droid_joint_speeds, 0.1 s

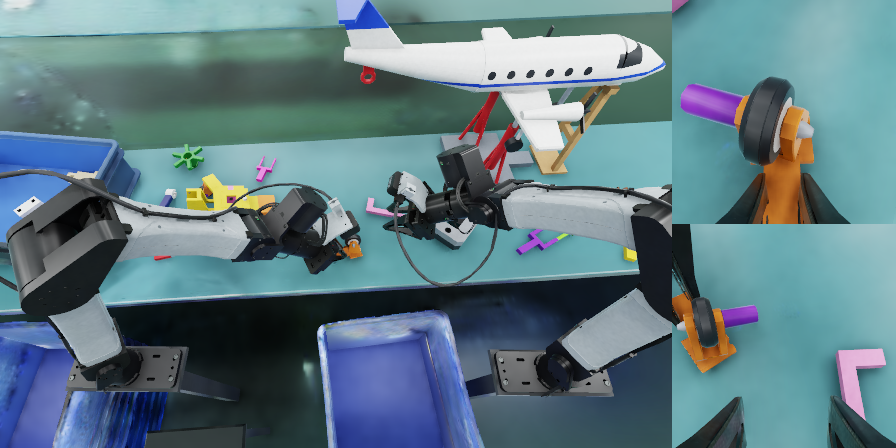R joints 32 97 50 -3 -33 -33, 293 -112 75, 17 75 -64, 97 -23 0, 43. L joints -56 110 60 -1 11 2, 234 -3 32, 19 -62 -76, -90 -42 12, 17. Camera -85 -3 714, 49 1 -87, 1 -100 -1

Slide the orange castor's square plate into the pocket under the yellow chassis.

[0.00, 0.00, 0.00, 0.00, 0.00, 0.00, 0.56, -0.20, 0.06, 0.19, -0.38, -0.58, -0.51, 0.97]
